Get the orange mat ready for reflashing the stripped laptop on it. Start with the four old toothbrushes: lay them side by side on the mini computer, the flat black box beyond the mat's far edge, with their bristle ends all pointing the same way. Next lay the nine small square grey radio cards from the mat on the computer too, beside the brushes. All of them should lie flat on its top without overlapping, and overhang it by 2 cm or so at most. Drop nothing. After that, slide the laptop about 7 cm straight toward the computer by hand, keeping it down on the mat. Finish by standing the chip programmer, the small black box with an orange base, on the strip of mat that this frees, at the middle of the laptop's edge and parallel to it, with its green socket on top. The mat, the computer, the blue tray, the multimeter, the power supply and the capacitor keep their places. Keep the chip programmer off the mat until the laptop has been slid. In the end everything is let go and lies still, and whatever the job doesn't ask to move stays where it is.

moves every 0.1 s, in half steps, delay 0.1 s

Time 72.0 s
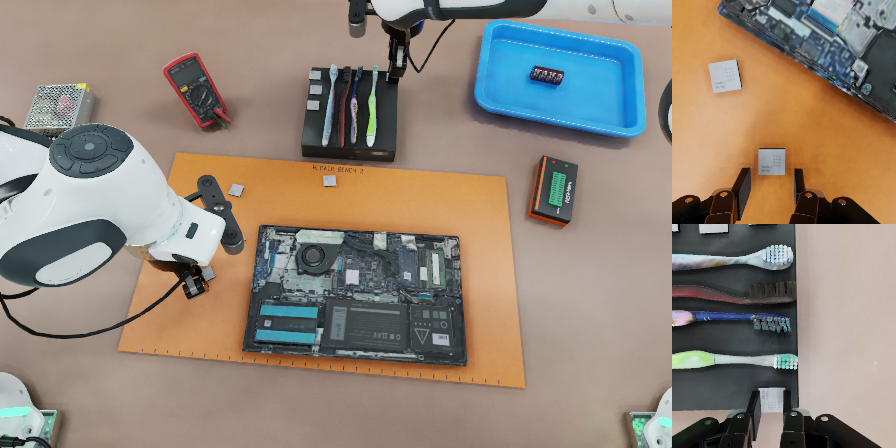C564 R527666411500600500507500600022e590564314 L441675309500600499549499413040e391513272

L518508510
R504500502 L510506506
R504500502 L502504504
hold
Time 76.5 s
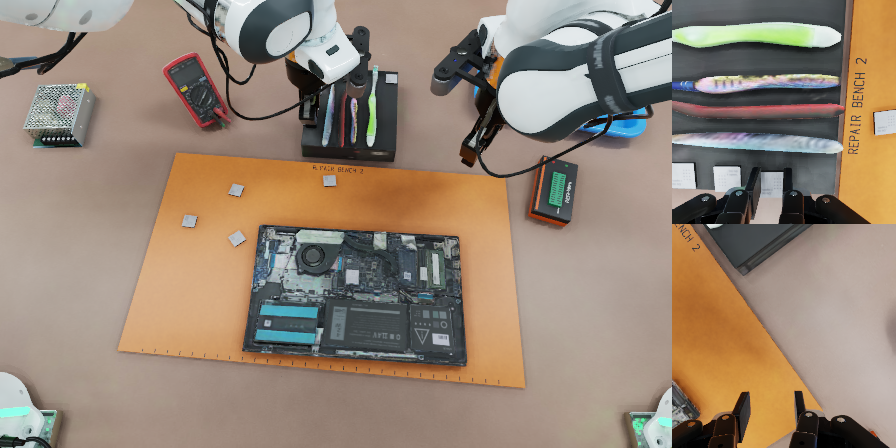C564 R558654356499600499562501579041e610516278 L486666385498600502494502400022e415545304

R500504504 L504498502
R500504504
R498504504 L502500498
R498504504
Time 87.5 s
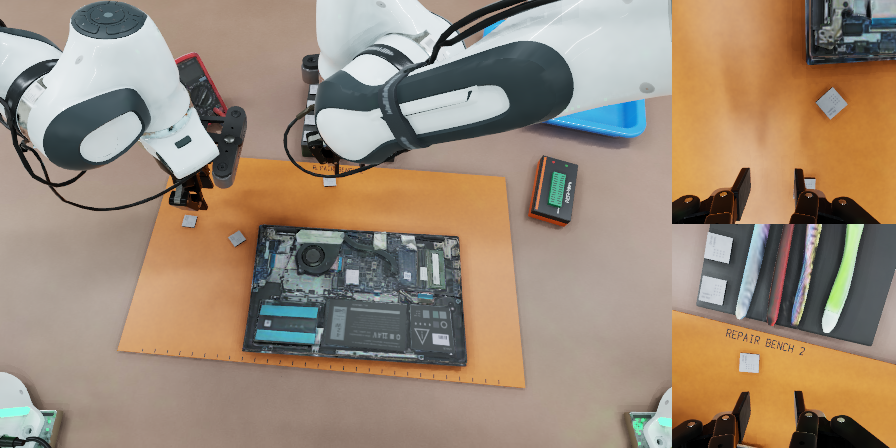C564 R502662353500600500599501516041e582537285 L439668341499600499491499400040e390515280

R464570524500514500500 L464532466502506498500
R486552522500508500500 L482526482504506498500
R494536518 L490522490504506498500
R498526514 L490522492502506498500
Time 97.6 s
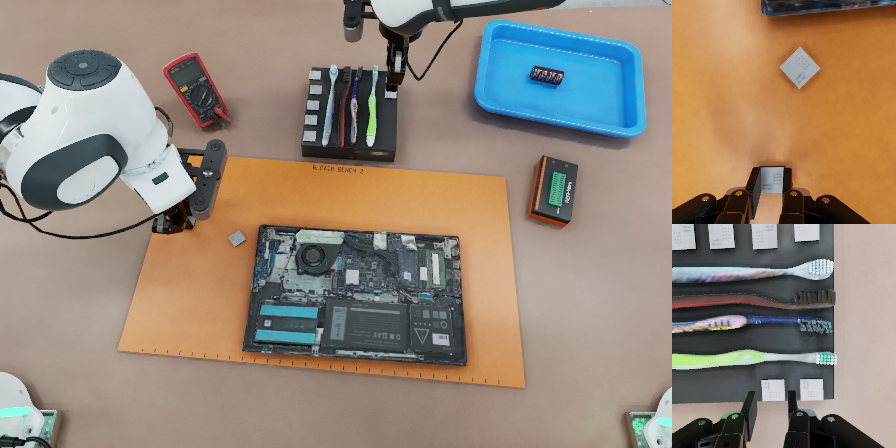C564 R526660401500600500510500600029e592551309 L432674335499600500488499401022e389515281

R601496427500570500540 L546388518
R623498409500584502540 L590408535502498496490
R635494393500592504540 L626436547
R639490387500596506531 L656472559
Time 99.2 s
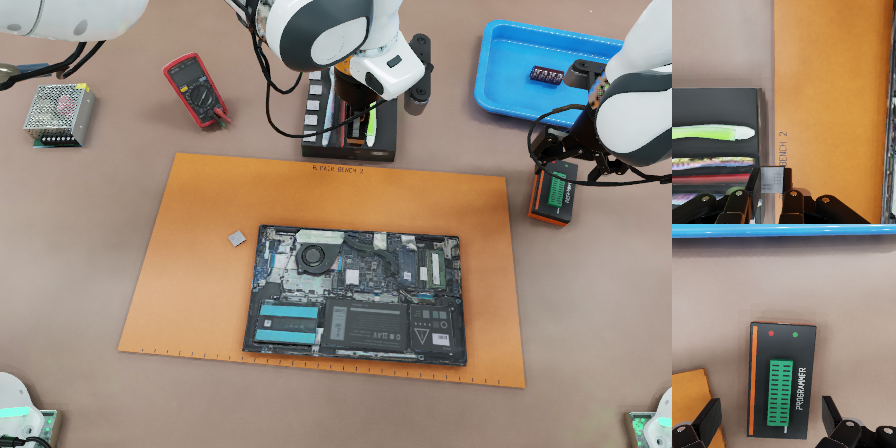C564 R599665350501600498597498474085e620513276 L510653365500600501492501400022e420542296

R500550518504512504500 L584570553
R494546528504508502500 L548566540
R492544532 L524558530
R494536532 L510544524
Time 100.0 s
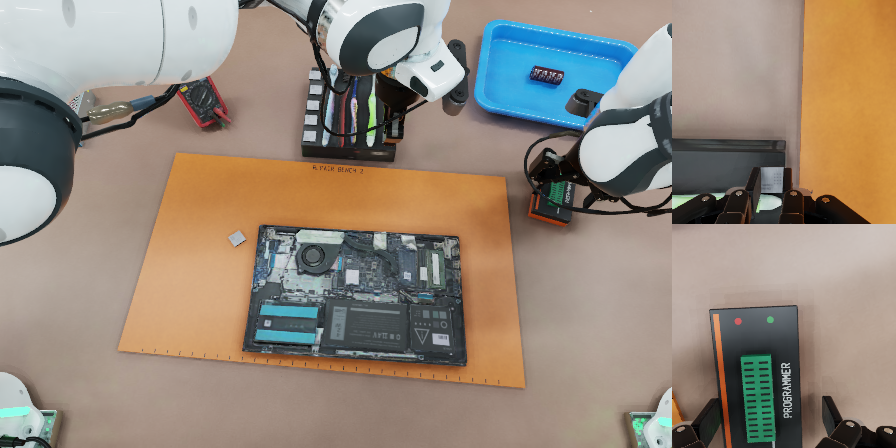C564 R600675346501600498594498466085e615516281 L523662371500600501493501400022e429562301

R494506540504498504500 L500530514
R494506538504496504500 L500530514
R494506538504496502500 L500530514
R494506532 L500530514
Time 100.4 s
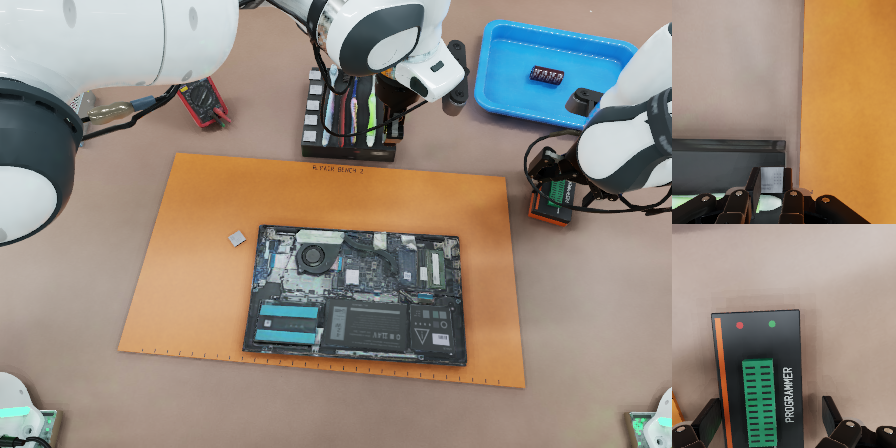C564 R600675347500600498594500466085e615516282 L523662371500600501493501400022e429563301

R496506522 L500526512
R496504512 L500518510
R498502502 L502508508
L502498504
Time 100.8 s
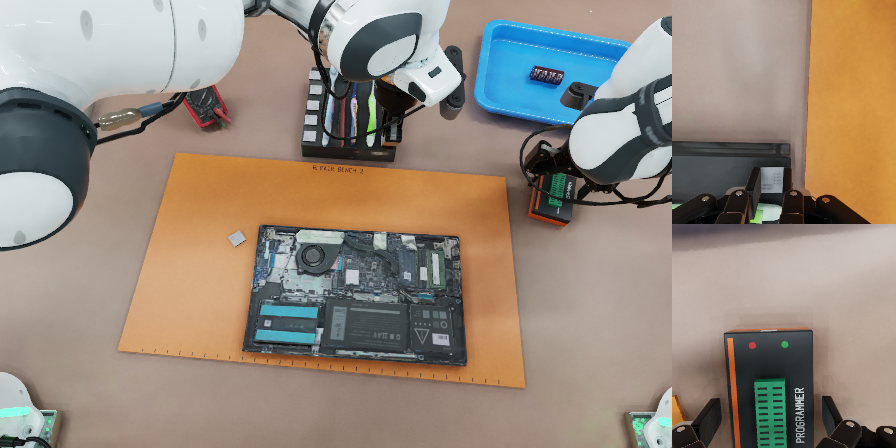C564 R600676351500600499594500467085e613518284 L522666373499600501494500400022e430566302

R500496496 L502494498
R502494496 L500496494
R502494496 L500498494
R502494496 L498498494
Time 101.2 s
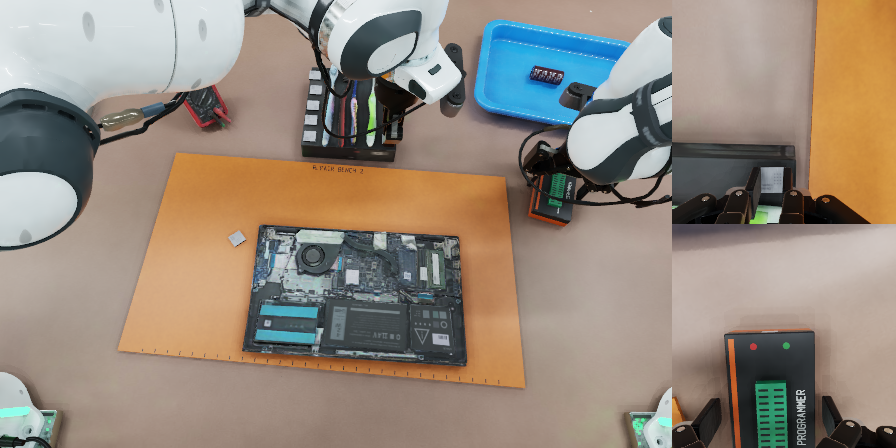C564 R599677351500600499594500467085e613518284 L523666374500600500494500400022e430567303

R502494496 L496498496
R502494496 L496498498
R502494496 L496498498
R502496496 L496498498
R500496496 L496498498
R500496496 L496498498
R500496496 L496498498
R502496496 L496498498
R502498496 L498498496
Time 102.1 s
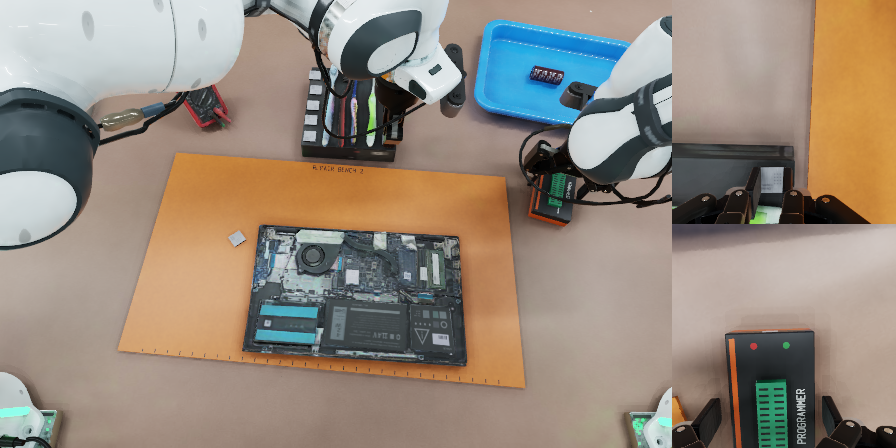C564 R599676351500600500594500467085e613518284 L523666374500600500494500400022e430567303

L498498496
L498498498
hold
hold
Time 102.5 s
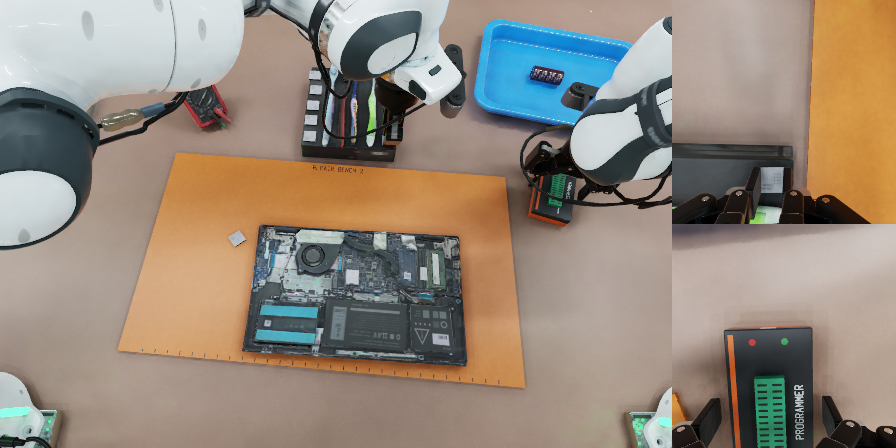C564 R599676350500600499594500467085e614517283 L523666373500600500494500400022e430567303

hold
L498500500500502500514
L498500500500502500507
L500498502500502500507
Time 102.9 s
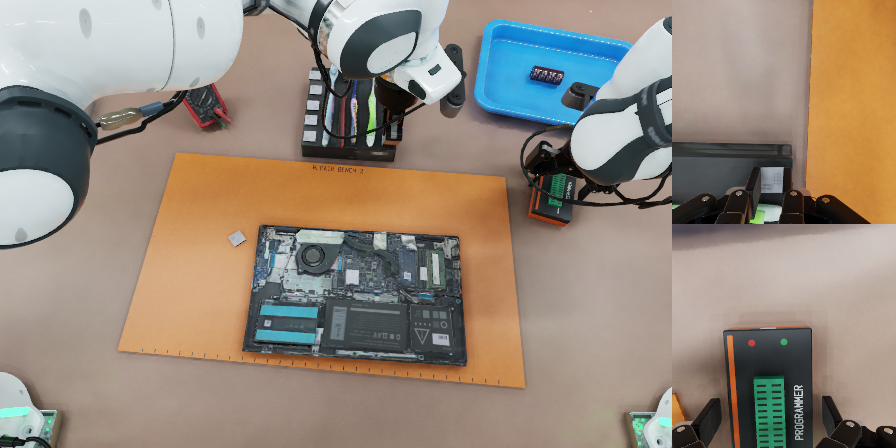C564 R600676350500600499594500467085e614517283 L523666373500600500493500400028e430566302

L500496502
L502482502
L502472500
L500462500
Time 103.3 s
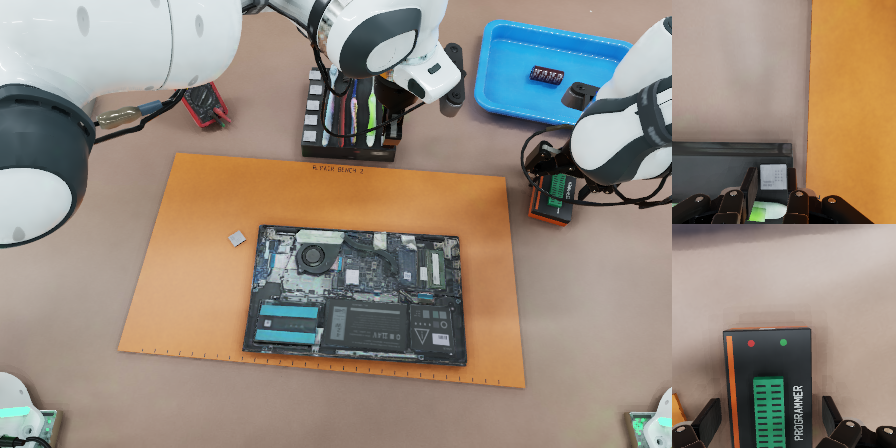C564 R600676350500600499594500467085e614517283 L523665373500600500493500400028e429565302

L500456498
L480466486500494500500
L462478472500488500500
L424490445500476500511
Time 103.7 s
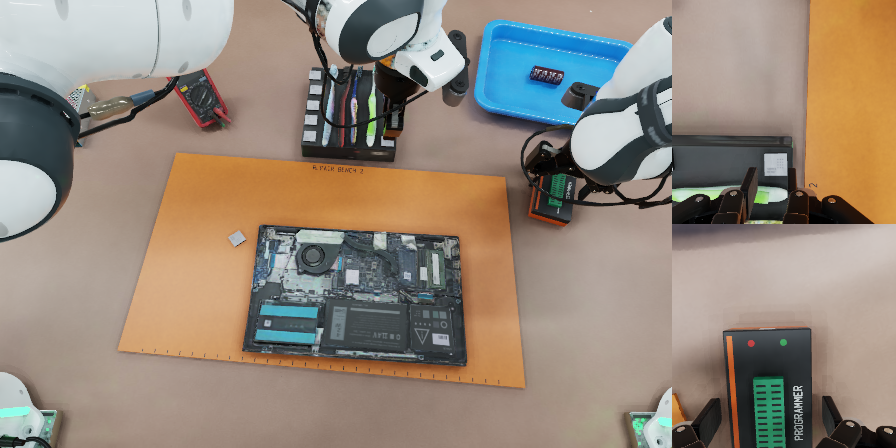C564 R600676350500600499594500467085e614517283 L522659373500600500493500400028e428561301

L393496423500464498511
L363496403500456500510
L343492391500450500500
L333488387500448498500
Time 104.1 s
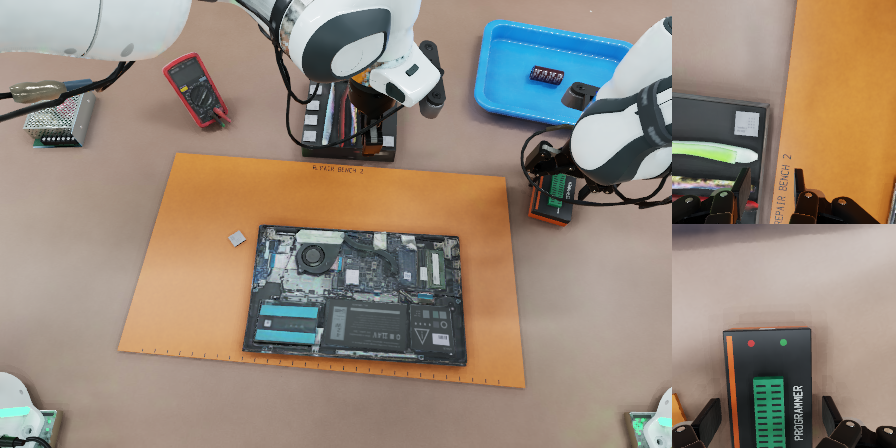C564 R600676350500600499594500467085e614517283 L507659362498600500509500400040e420543296

L335486387500446496500
L339488387500446496500
L347488389500446494500
L355486391500446494500
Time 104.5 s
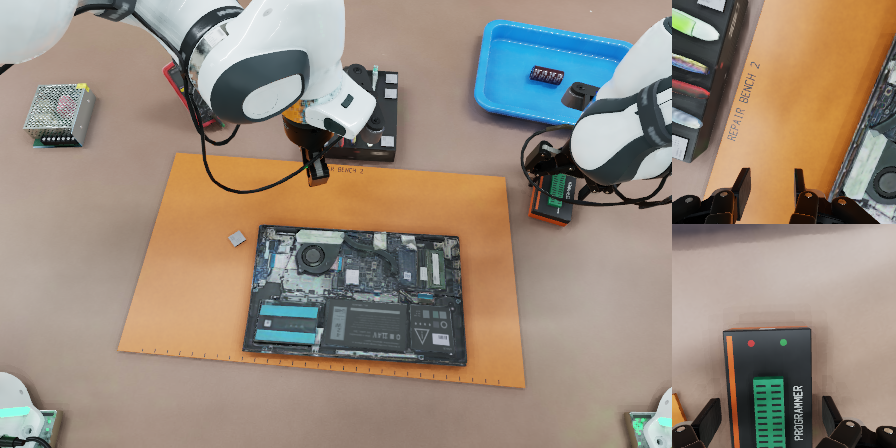C564 R600676350500600499594500467085e614517283 L485659348497600500528501404040e408526287

L361486395502446492500
L377504405502448492500
L391522415502452492500
L430540443502462492500
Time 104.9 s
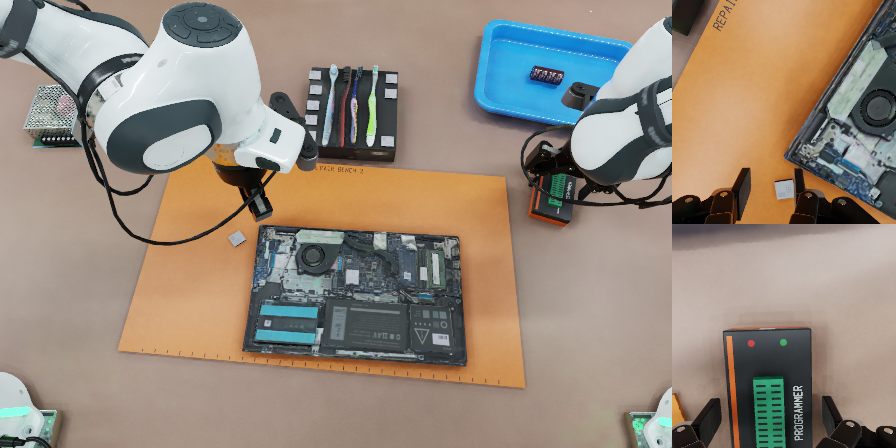C564 R600676350500600499594500467085e614517283 L462661333496600500549501413040e397516277

L464552466502472492500
L498552492502480492500
L518550506502484494500
L528546516502486494500
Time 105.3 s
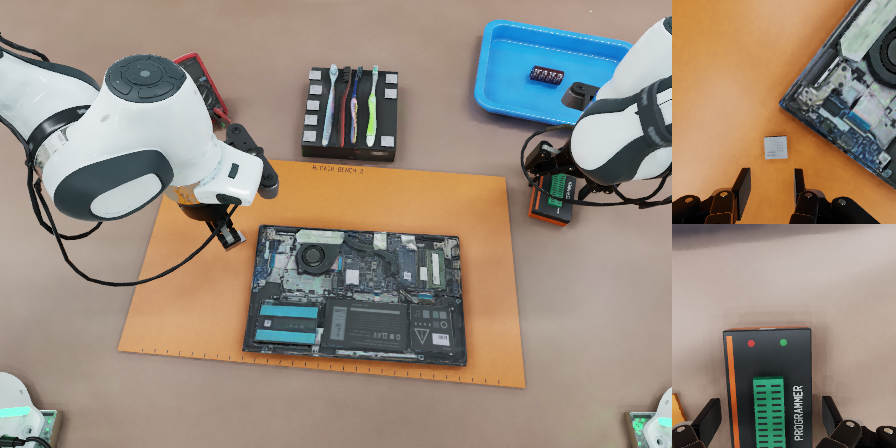C564 R600676350500600499594500467085e614517283 L451668324498600500556501417040e393514275

L532544520502486494500
L532538522502488496500
L532530522502488496500
L532522524502488496500
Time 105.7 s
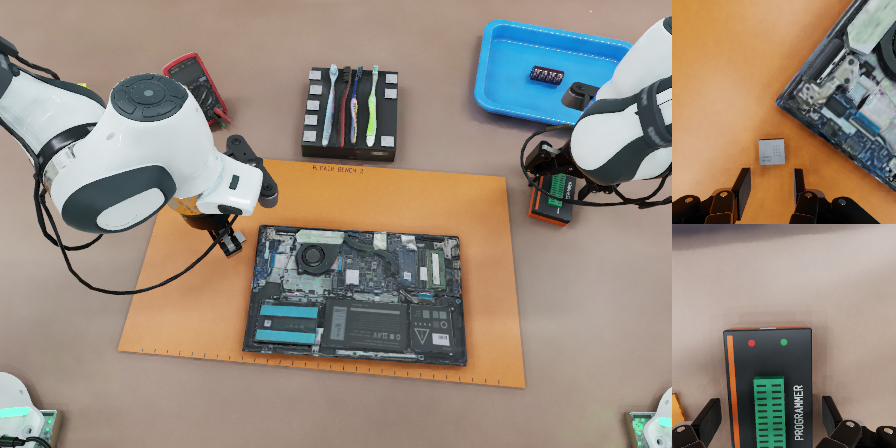C564 R600676350500600499594500467085e614517283 L451674323498600499557501418040e396516277

L534514526502488496500
L534510528502488496500
L534508528502488494500
L534508528502488494500
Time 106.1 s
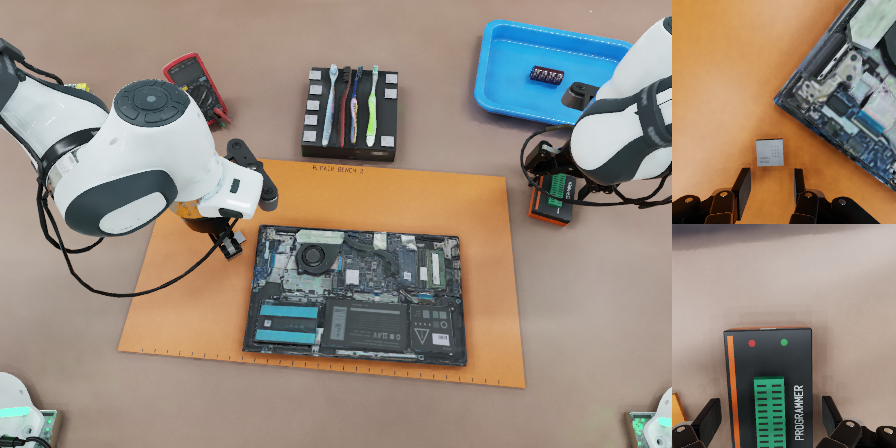C564 R600676350500600499594500467085e614517283 L450674323498600499557501418040e397517278

L534508528502488496500
L530510524502492496500
L524508518
L514508508
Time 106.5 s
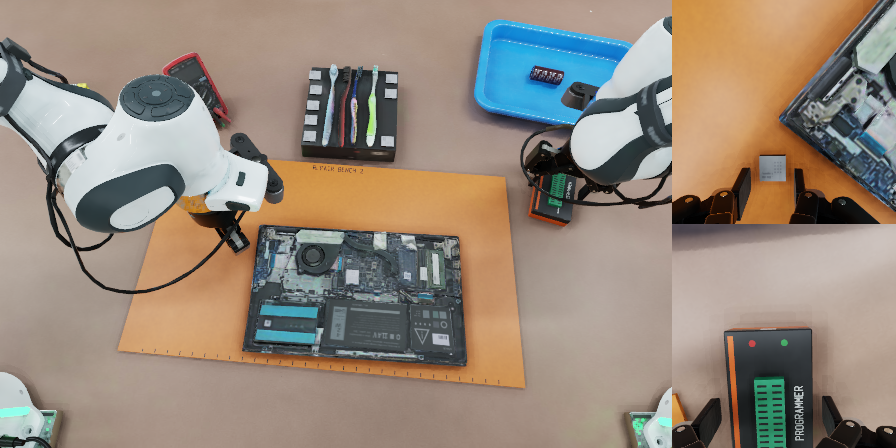C564 R600676351500600500594500467085e614517283 L454675326500600500560500420040e399518279

L504504504
hold
L496496498
L496496496
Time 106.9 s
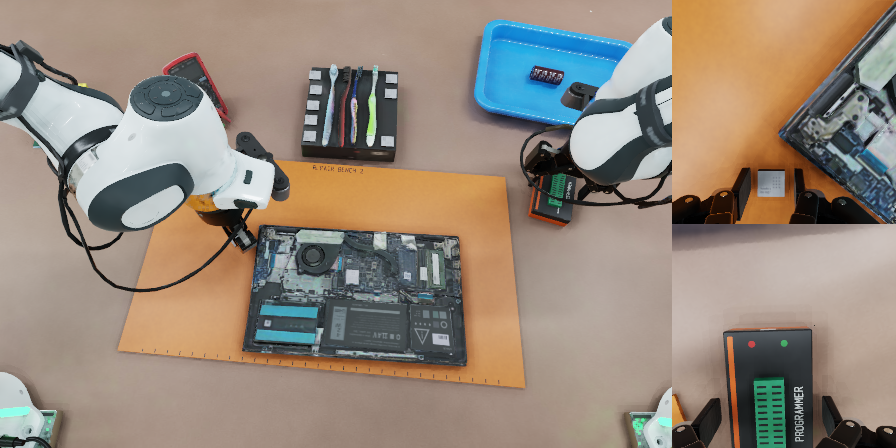C564 R600676351500600499594500467085e614518284 L455676327500600500561500421040e401519280

L496496496
L496496496
L496496496
L496496496
L496496496
L496496496
L496496496
L496496496500500500460
L496494498500500500460
L496494498500500500462
L496496496500500502478
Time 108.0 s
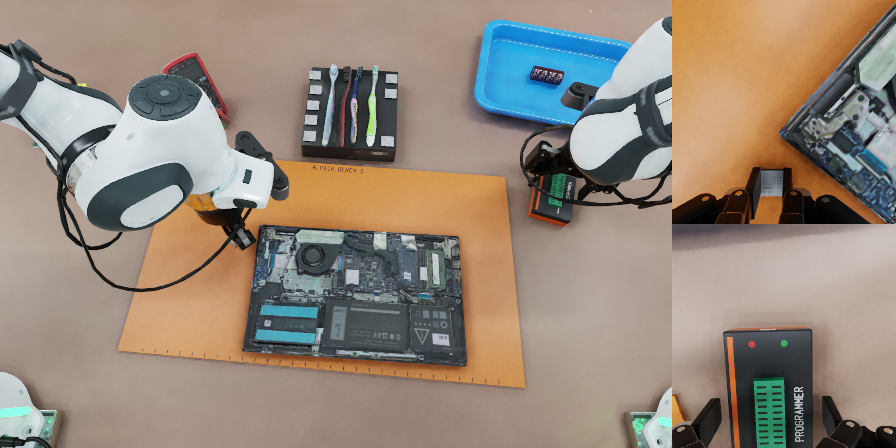C564 R600676351500600499594500467085e614518284 L455676327500600500561500421022e400519280

L498496498500500500478
L498496498500500500478
L498490500
L500484500
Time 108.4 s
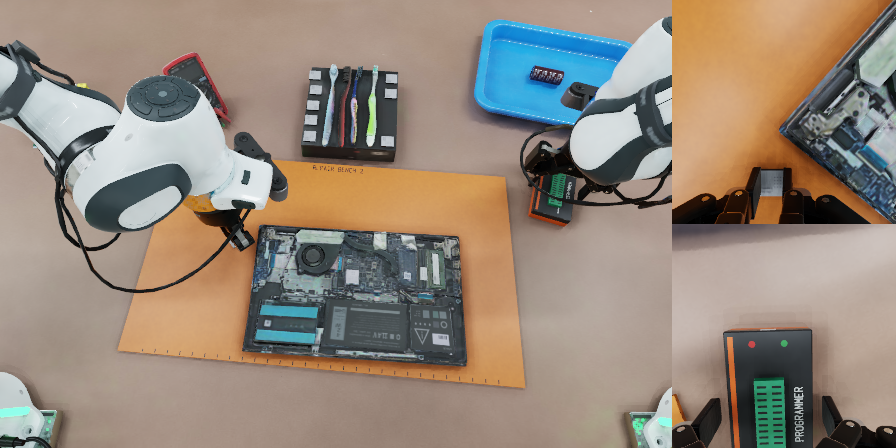C564 R600676351500600499594500467085e614518284 L455676326500600500561500421022e400518279

L502456502
L504428502
L518406516500506500490
L534392528500510500490
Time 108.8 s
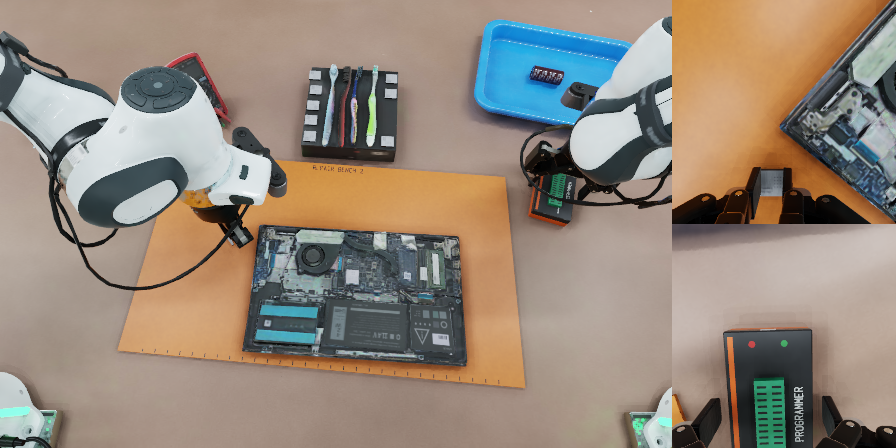C564 R600676351500600499594500467085e614518284 L455669327500600500561500421022e397516277

L566410555502522500490
L595436579502532500490
L619472599504538500490
L633500613504540500490
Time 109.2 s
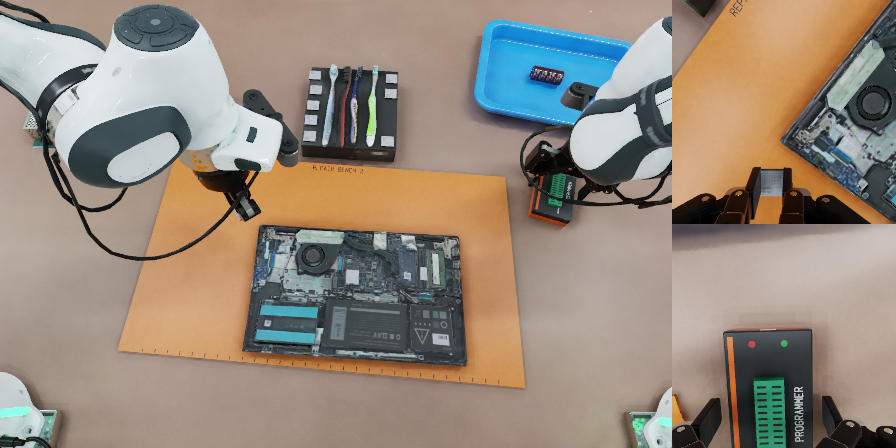C564 R600676351500600499594500467085e614518284 L463656332503600501554500416022e393514274

L641522621502542502490
L643536627502542504490
L645540631502542504490
L645538633502542502490
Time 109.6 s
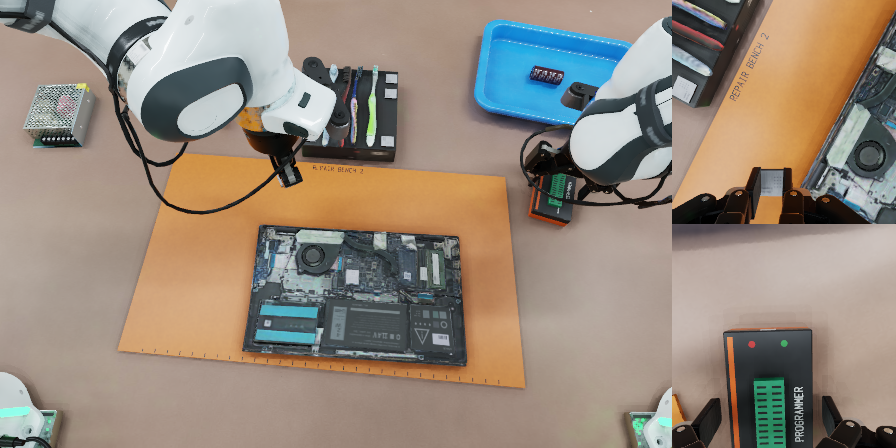C564 R600676351500600499594500467085e614518284 L481653346505600503537501407022e402520280

L643534635502544502490
L641532637504544502490
L639530637504542502490
L639532639506542502490
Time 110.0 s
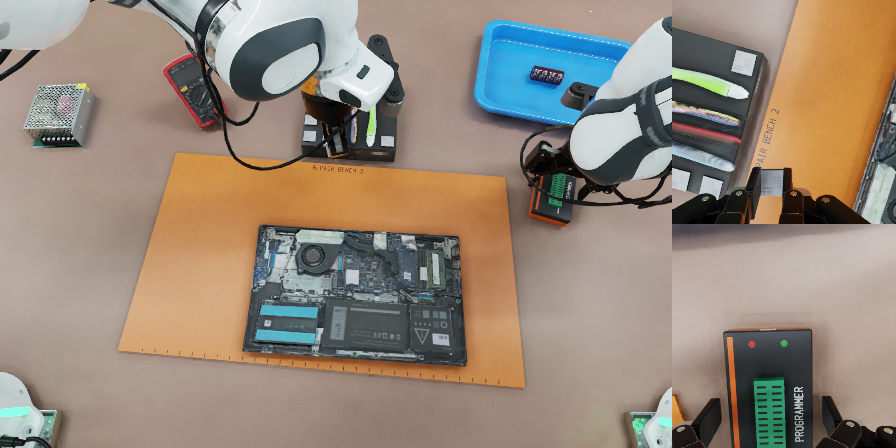C564 R600676351500600499594500467085e614518284 L503653363507600504515503401022e415534292

L629542631506538502490
L617552623506536502490
L587562599504526502490
L559566580504518502490
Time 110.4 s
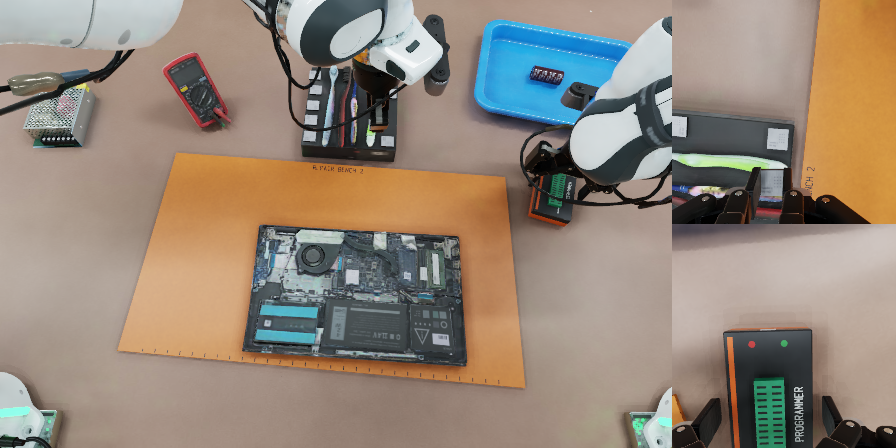C564 R600676351500600499594500467085e614518284 L520655375508600505498505400022e424551300

L530564560502510502490
L510556544502506504490
L500544536502504504490
L496536530
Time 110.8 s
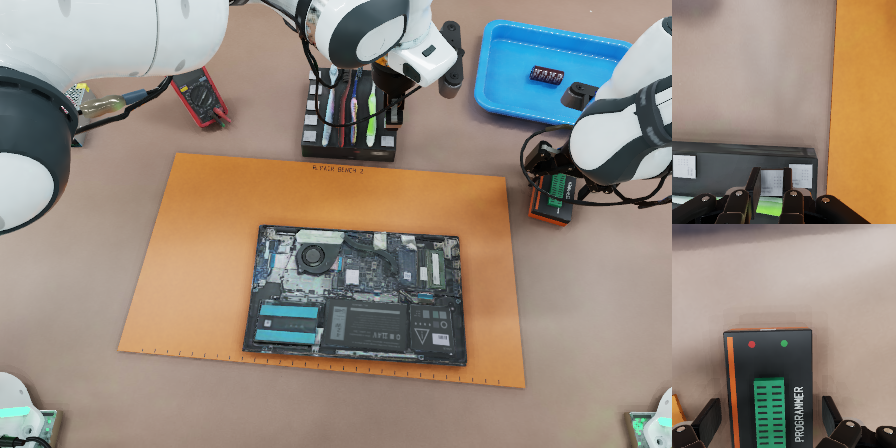C564 R600676351500600499594500467085e614518284 L525661379508600505495505400022e428563303

L494530528
L492530526
L490530524
L490530524
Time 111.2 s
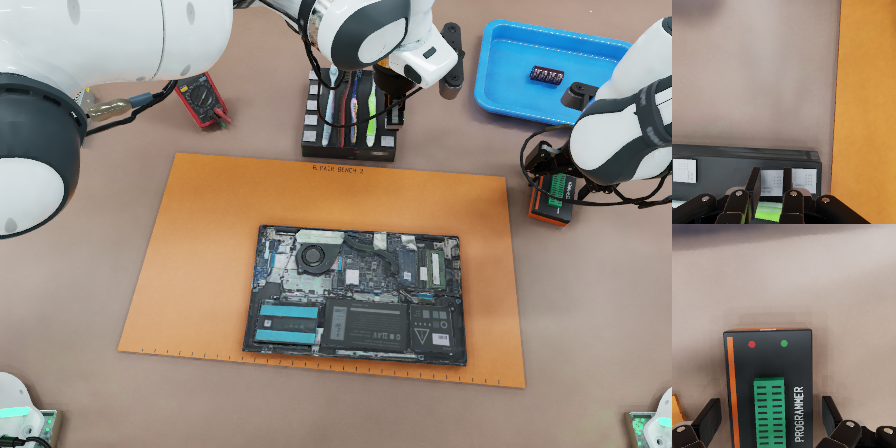C564 R600676351500600499594500467085e614518284 L525662380508600505495505400022e428564303

L490528524
L492528524
L492528524
L492528524
L494524522
L500514518
L504502514
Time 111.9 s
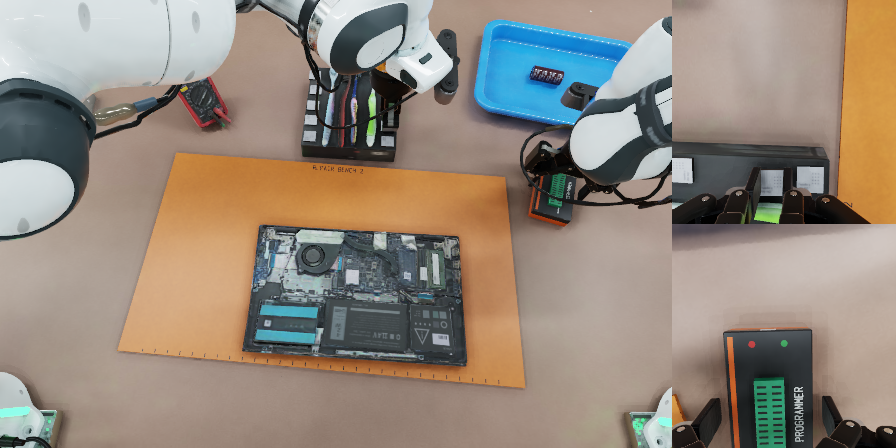C564 R600676351500600499594500467085e614518284 L523666381506600505494505400022e428567304

L504494508
L504496502
L502496496
L500496496
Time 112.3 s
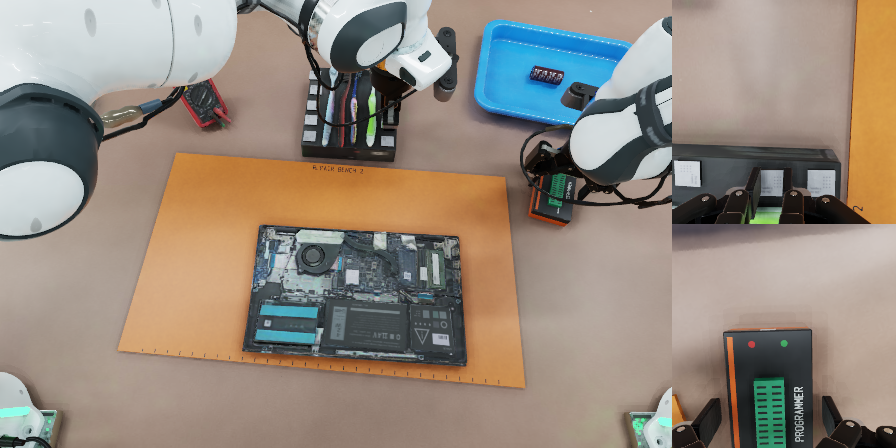C564 R600676351500600499594500467085e614518284 L524666383507600506494506400022e428569305

L500496496
L498496496
L498496496
L498496498
L498496498
L498496498
L498496498
L498496498
L498496498
L498496498
L496498498
L496500498
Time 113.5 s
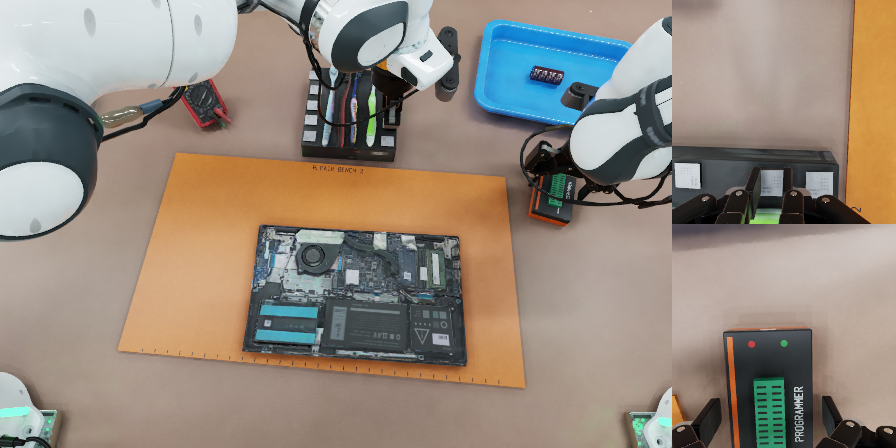C564 R600676351500600499594500467085e614518284 L524665383507600506493506400022e429569305

L496502498
L496502498
L496502498
L496502500
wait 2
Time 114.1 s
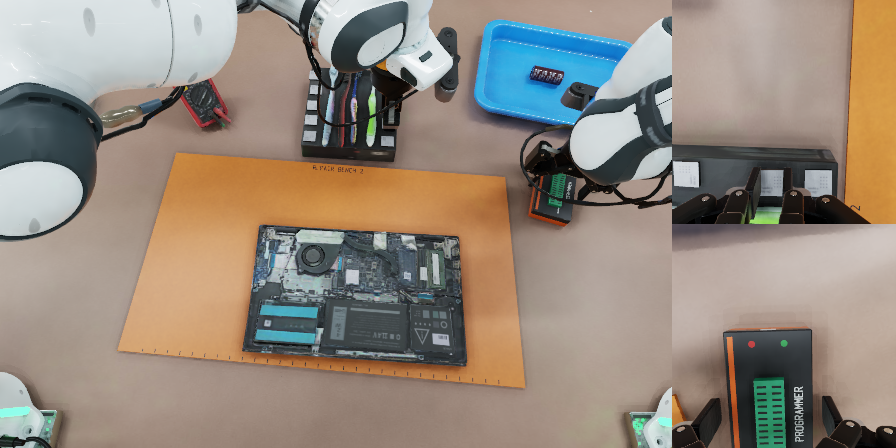C564 R600676351500600499594500467085e614518284 L524666383506600505493506400022e429569305

hold
hold
hold
hold
L502500500500500498514
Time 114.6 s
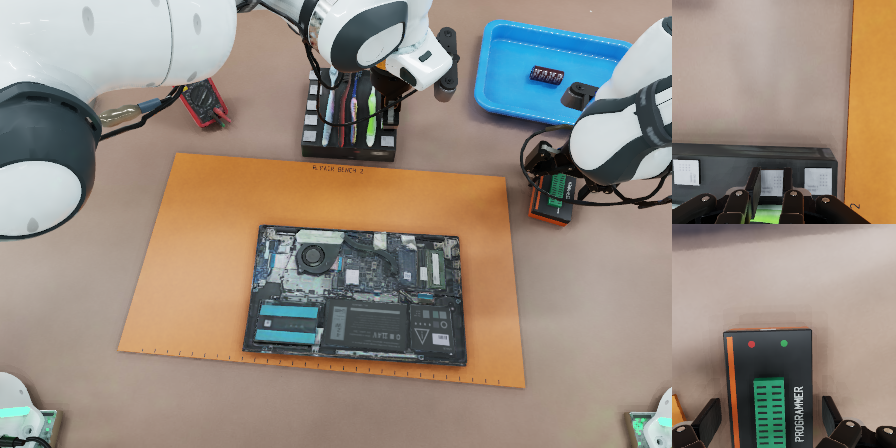C564 R600676351500600499594500467085e614518284 L523666383506600506493506400022e428569305

L502500500500500498507
L502498500500500498507
L502494502
L502484502
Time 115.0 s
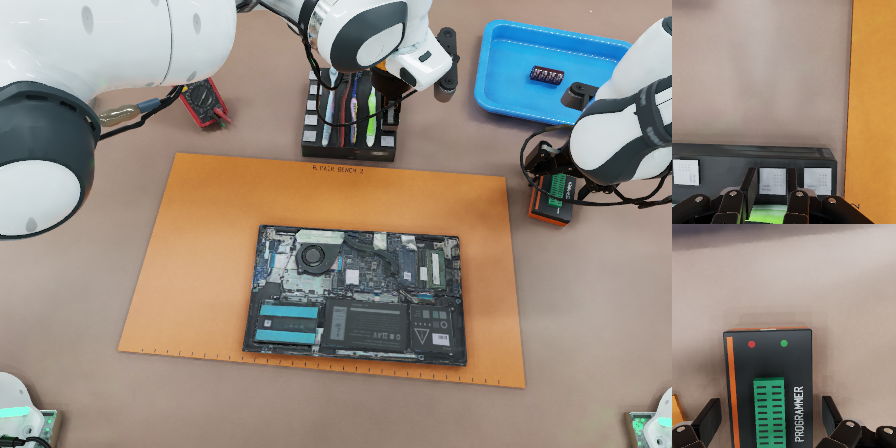C564 R600676351500600499594500467085e614518284 L524665383506600506493506400028e428568305

L502472502
L500464500
L498460496
L492470470496490502500
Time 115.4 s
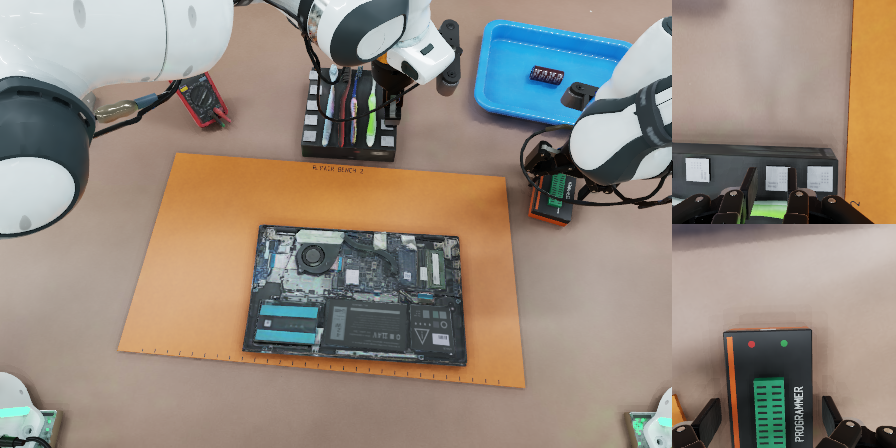C564 R600676351500600499594500467085e614518284 L524662383507600507493507400028e428566304

L488480446496480502500
L479490398492462502540
L473494360492446500540
L465496328492436500540
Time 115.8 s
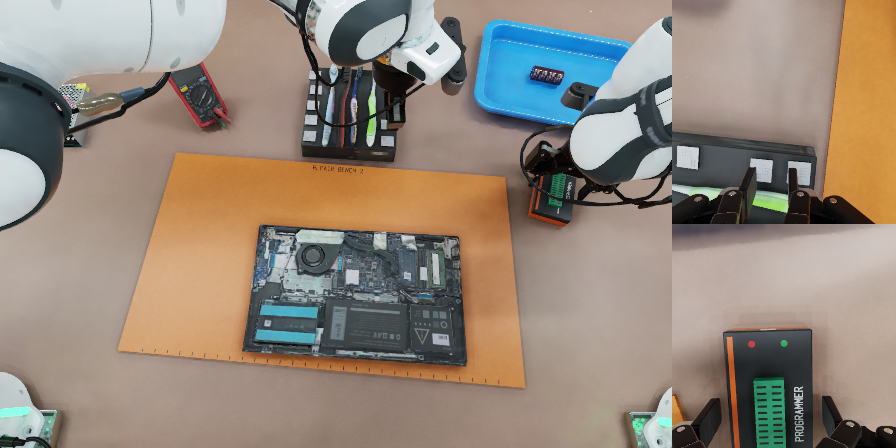C564 R600676351500600499594500467085e614518284 L524659376506600506504506400037e427559301

L457494312492430500540
L450490304490426500531
L450490306490424498517
L453490310492424498500
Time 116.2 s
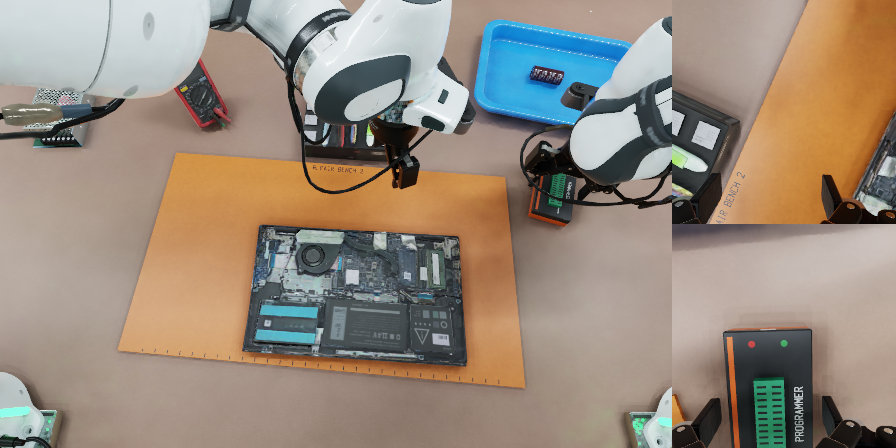C564 R600676351500600499594500467085e614518284 L520659350503600505538503408085e425543289

L457492314492424498500
L461492316494424498500
L465492316494426498500
L469490318494426496500
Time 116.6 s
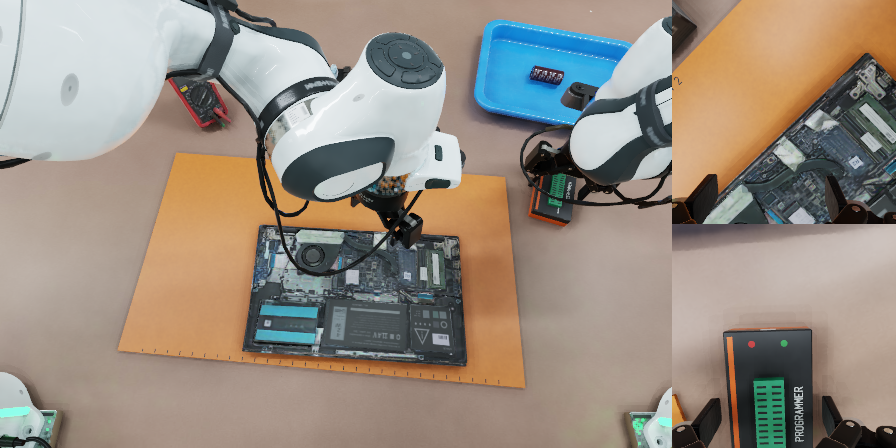C564 R600676351500600499594500467085e614518284 L514659322501600504570502429088e421531276

L473490318494426496500
L473490320494426496500
L475490322494426498500
L479512336496430498500
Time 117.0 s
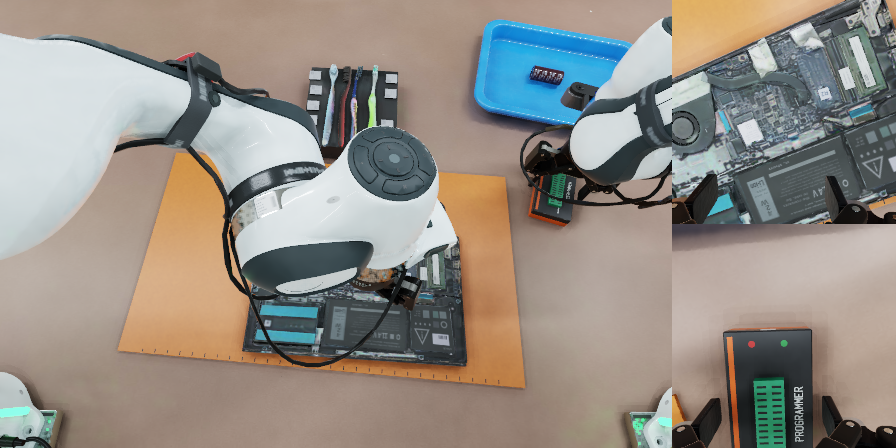C564 R600676351500600499594500467085e614518284 L508659295499600502592501460088e416524265

L485534352496436498500
L493556396496454498500
L501570434496470498500
L514572472498482498500
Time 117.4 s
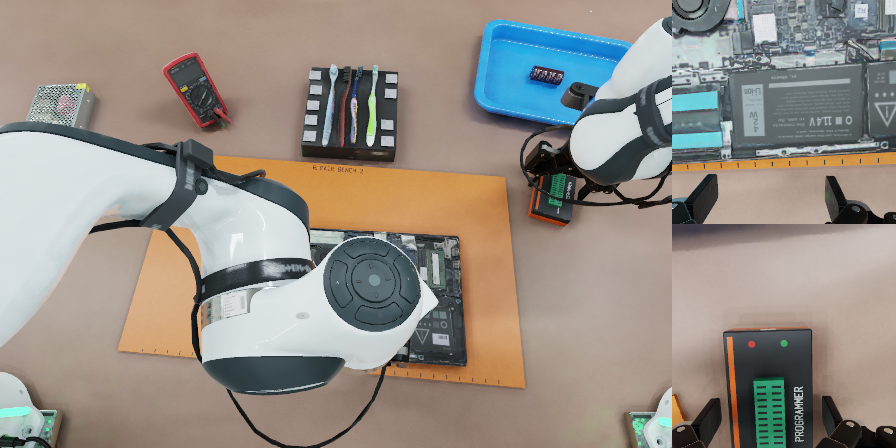C564 R600676351500600499594500467085e614518284 L503664273498600501599502488088e415522258

L524574492498490498500
L530566496498494498500
L532556494498496496500
L534542494
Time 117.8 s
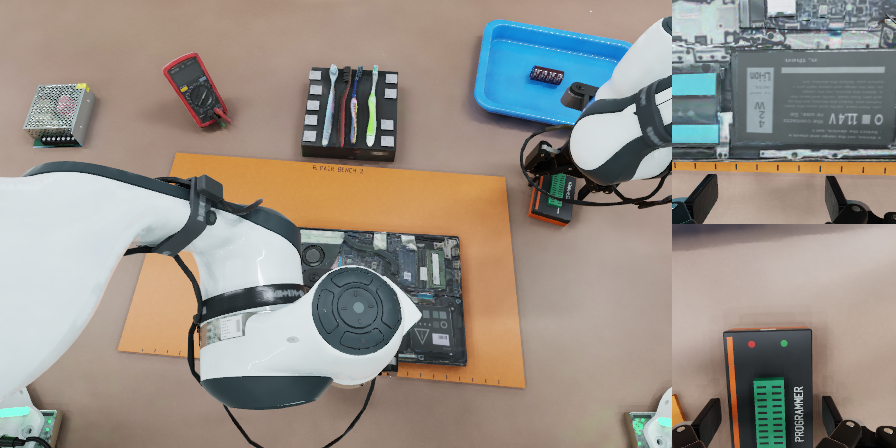C564 R600676351500600499594500467085e614518284 L501674272498600501600502493088e419525258

L534532494
L534524492
L534518492
L534516492
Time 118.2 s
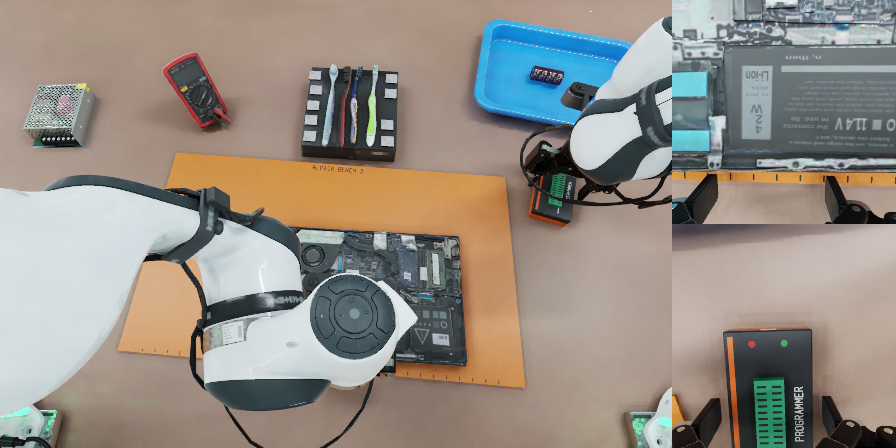C564 R600676351500600499594500467085e614517284 L501677272499600501600501493088e421526258

L534514492
L534514492
L534514492
L534514492
L532512492
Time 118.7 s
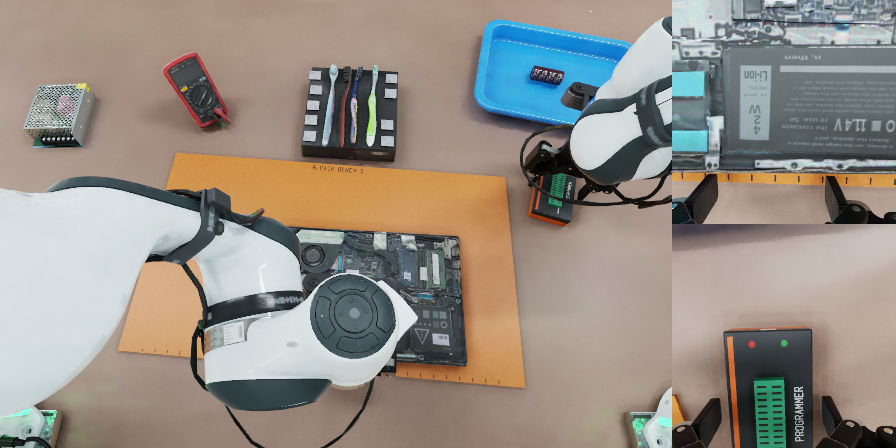C564 R600676351500600499594500467085e614517284 L502677272499600501600501494088e422527258

L526510494
L516506494
L506502498
hold
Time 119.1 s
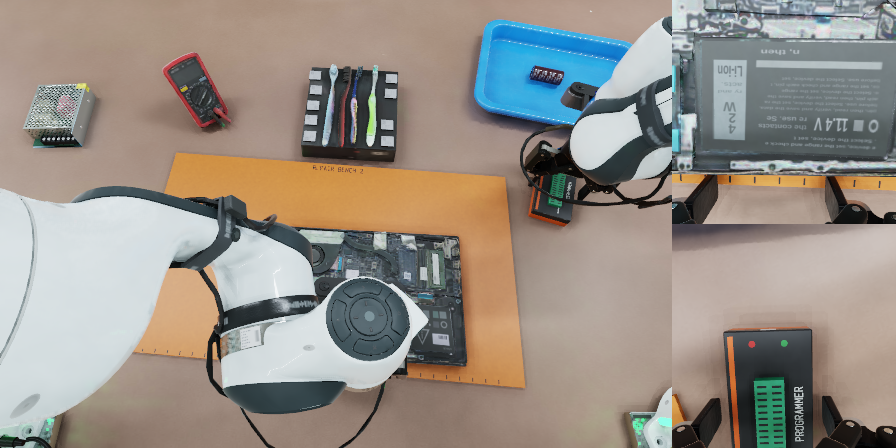C564 R600676351500600499594500467085e614517284 L505679271500600500600500494088e424529258

L496494500
L496494500
L496494500
L496494500
L494494500
L494494500
L494494500
